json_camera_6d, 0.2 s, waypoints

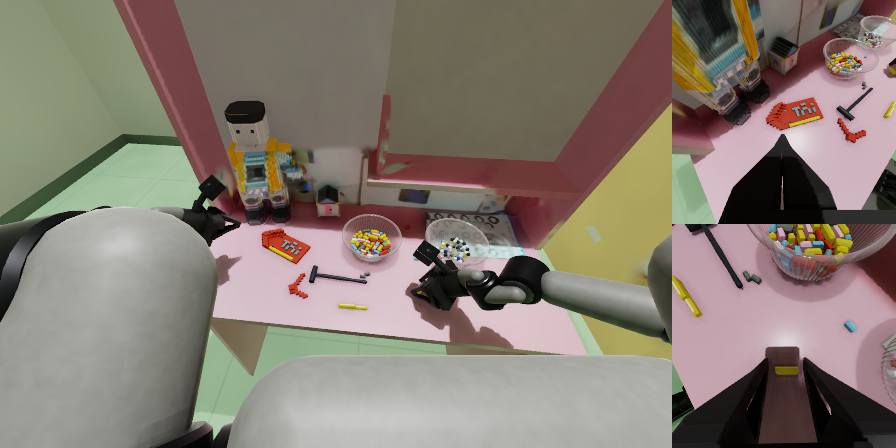R 209 158 646, -46 28 84, 65 -54 53, 41. L -249 1 643, 59 5 81, 67 53 -52, 0. Base. Camera 594, -1 -70 -71
{"right": {"position": [0.209, 0.158, 0.646], "rotation": [-0.608, -0.791, -0.067, 0.648, -0.543, 0.535], "gripper": 0.041}, "left": {"position": [-0.249, 0.001, 0.643], "rotation": [0.455, -0.846, -0.279, 0.669, 0.531, -0.520], "gripper": 0.000}, "base": [0.000, 0.000, 0.000]}

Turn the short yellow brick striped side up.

{"right": {"position": [0.206, 0.156, 0.643], "rotation": [-0.544, -0.819, -0.183, 0.644, -0.548, 0.535], "gripper": 0.041}, "left": {"position": [-0.249, 0.001, 0.643], "rotation": [0.455, -0.846, -0.279, 0.669, 0.531, -0.520], "gripper": 0.000}, "base": [0.000, 0.000, 0.000]}
